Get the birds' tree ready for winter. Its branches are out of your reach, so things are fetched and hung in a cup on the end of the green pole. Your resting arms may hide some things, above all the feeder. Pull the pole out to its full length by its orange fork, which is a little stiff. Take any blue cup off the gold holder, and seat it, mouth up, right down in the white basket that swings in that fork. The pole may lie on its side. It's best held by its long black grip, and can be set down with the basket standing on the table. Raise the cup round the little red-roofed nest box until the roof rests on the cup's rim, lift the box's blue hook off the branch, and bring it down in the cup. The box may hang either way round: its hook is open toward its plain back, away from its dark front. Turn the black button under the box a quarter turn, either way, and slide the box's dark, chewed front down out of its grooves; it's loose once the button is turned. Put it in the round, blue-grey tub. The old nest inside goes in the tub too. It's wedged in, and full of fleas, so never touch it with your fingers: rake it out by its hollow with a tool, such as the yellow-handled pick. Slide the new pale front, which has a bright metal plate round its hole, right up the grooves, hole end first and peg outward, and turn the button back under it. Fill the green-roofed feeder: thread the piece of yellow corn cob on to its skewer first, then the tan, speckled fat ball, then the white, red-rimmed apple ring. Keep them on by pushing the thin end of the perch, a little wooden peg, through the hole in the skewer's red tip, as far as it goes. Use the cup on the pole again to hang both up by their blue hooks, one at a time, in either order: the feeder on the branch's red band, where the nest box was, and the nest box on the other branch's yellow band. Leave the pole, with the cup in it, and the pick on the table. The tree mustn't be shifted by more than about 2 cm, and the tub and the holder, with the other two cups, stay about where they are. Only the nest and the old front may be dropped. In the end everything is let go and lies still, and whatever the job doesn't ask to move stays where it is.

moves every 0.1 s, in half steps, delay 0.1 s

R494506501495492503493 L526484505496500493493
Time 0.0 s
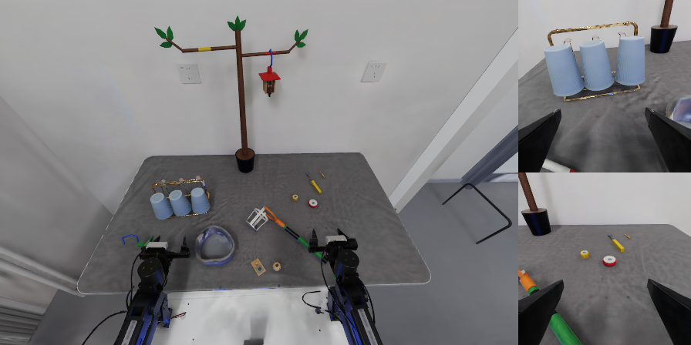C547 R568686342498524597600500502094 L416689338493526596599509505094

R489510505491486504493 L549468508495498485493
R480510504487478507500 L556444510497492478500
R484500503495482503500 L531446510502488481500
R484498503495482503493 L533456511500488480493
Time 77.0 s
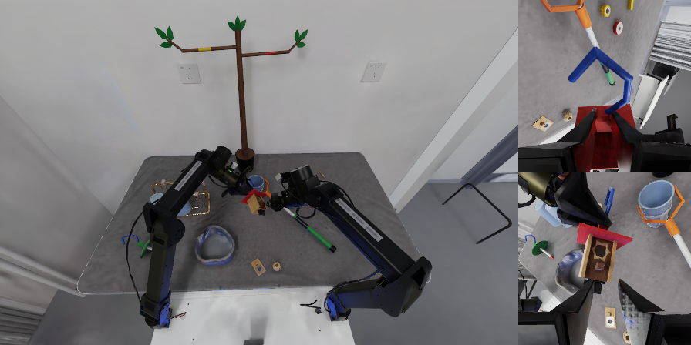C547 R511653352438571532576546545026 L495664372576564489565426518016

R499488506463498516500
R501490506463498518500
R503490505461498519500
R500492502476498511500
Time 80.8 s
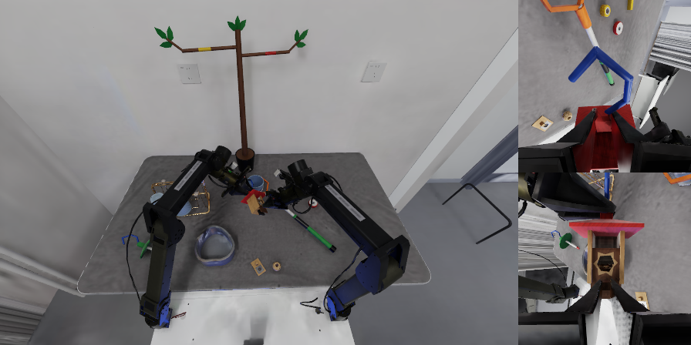C547 R507657349427568509568569527008 L495664373576564489565426519016

R523502436
R507476447502498498493
R489448459505492497493
R467420479511486495493
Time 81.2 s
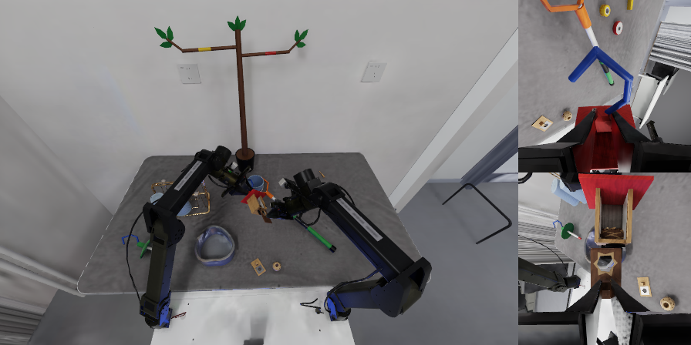C547 R509655339427568508567568528008 L495664373576564489565426519016

R452408488515482493493
R441434492517478492493
R437468491516476490493
R450490495514482491493
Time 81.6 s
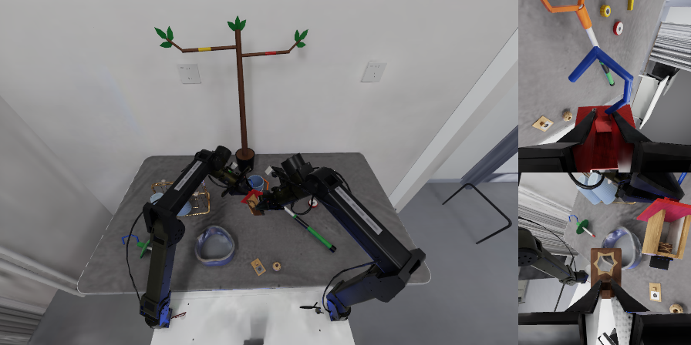C547 R498638336428569505563563545008 L495664373576564489565426519016

R449508499517480492493
R442522498519478494493
R445524500517480494493
R445528502520482496493
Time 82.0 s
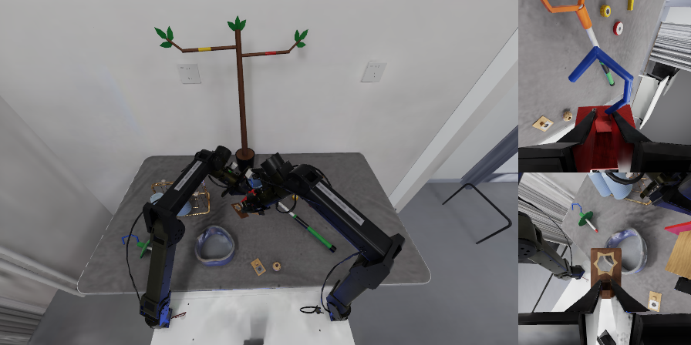C547 R487640335431572501559556559008 L495664373576564489565426519016

R444536504522480497493
R439544503520478498493
R446554504518480496493
R449558503518484496493
